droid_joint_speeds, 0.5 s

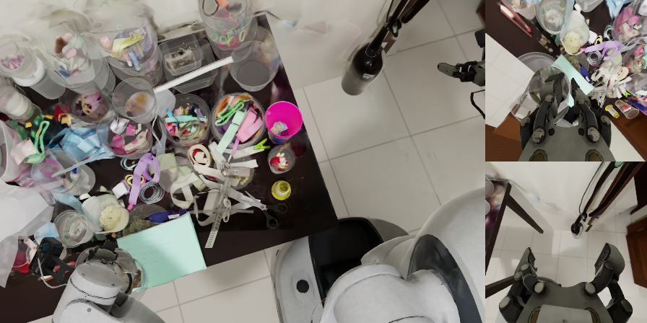R joints -88 -80 93 -126 -78 -4 64, 460 -246 202, 80 11 -59, 15 -99 2, 121. L joints 124 -45 -154 -93 23 15 -80, 193 703 209, 33 19 -93, 77 -61 15, 10. Camera 149 398 1029, 21 -5 -98, -24 -97 0

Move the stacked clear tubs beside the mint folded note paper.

[0.00, 0.00, 0.00, 0.00, 0.00, 0.00, 0.00, 0.00, -0.60, 0.57, 0.89, 1.43, -0.35, -0.33, 0.46, 1.00]
